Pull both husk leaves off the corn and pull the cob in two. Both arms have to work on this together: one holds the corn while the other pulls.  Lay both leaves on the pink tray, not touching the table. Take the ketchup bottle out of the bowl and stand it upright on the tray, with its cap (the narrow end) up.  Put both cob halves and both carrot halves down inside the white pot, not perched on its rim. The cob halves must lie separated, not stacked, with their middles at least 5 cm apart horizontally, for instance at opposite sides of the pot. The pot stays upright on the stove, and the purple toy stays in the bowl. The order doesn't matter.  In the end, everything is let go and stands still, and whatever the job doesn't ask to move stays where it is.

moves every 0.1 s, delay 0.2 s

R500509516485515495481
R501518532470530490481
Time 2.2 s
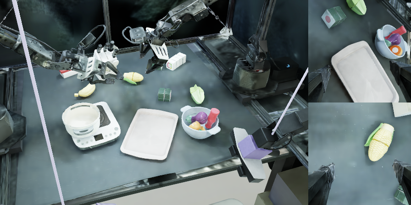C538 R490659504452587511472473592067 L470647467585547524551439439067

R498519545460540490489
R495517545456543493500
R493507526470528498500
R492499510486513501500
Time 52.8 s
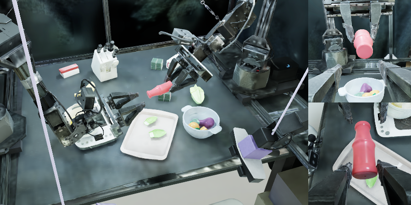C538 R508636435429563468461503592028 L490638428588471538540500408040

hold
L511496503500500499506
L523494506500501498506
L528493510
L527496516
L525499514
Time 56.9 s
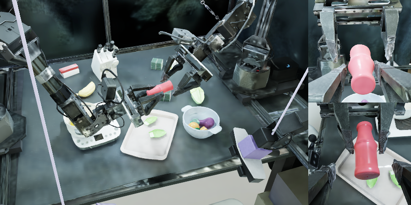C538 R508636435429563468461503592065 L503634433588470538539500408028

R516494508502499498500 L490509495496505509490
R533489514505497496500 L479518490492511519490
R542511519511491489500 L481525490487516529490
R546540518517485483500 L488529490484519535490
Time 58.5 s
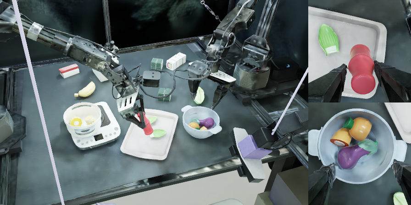C538 R539663451480595476427502568065 L493661428539592493499493400028

L500508496503501513490
L504501496
L504501497
L504501497
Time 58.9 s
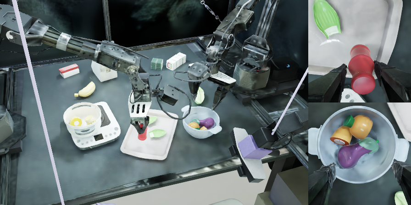C538 R540664451481595477427502568065 L491667429508600499495500400028

L504502497
L503501498
L501500498
L501500498
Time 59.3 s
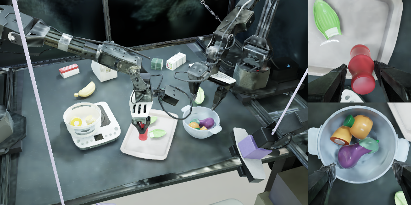C538 R540664451481595477427502568065 L492667428507600499496500400028

hold
hold
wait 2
R493516488492508505489 L499510499
R486531474483515510489 L499519499501500502490
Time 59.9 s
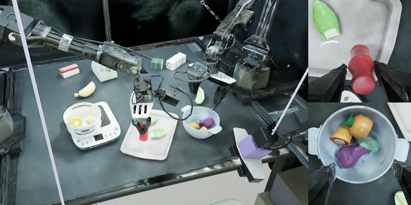C538 R540664451481595477427502568065 L492667428507600499496499400028

R489525478487510508494 L498522499
R498511487494502504500 L497519499
R501503496 L497512500
R502501498 L497507501
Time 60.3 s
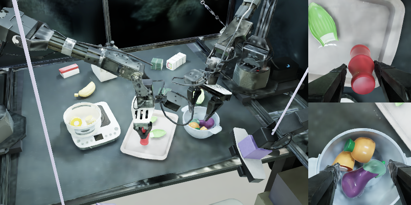C538 R535672444470589467436507577055 L493673427507600500496500400028

R503501499 L496505502
R503500499 L496504502
R502501499 L496503501
L497502501
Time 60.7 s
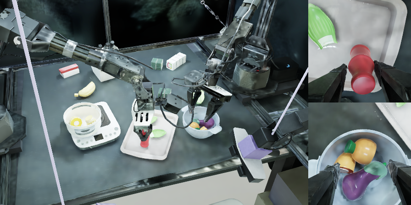C538 R535672444470589467436507577055 L493674427506600500496500400028

hold
hold
hold
hold
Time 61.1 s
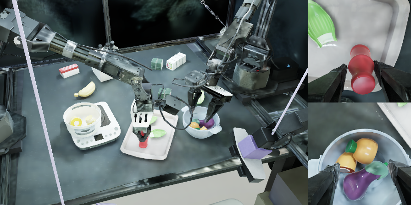C538 R535672444470589467436507577055 L492675428506600500496500400028

hold
L500499500500500500520
L501499500500500499520
L501499500500500500517
L501498500
hold
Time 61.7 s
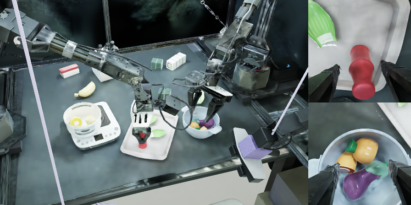C538 R535672444470589467436507577055 L492675428506600500496500400047

L501498500
hold
R498507497 L500485500
R496515494 L500471500
R494518493 L501450500
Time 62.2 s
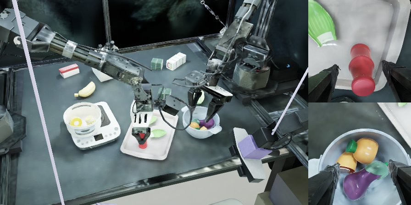C538 R535673444470589467436507577055 L491675428504600500496500400048

R494516493 L503434500
R494514493 L503451499
R493513493 L501475499
R495507494 L501490499
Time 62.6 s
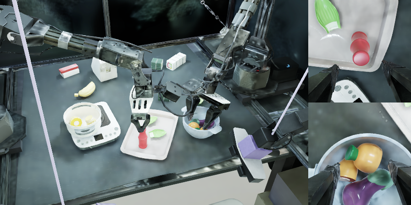C538 R534680442470590467436507577055 L491658428505600500496501400048

R496503497 L502493499
R497500498 L502493499
R498500499 L502494499
R498499499 L501496499
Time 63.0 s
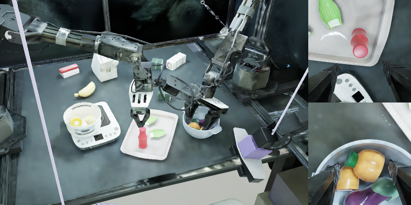C538 R533681441470589467436507577055 L491657428504600500496501400048

R498499499 L501497499
L501498499
hold
R499499499
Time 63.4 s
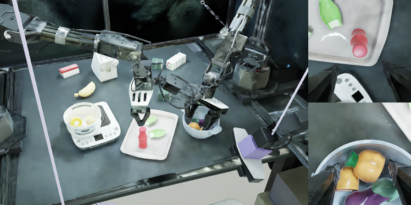C538 R533682441470589467436507577055 L492656428505600500496500400048

hold
hold
R499499500500500501460
R499499499499500501460
R499499499499500500460
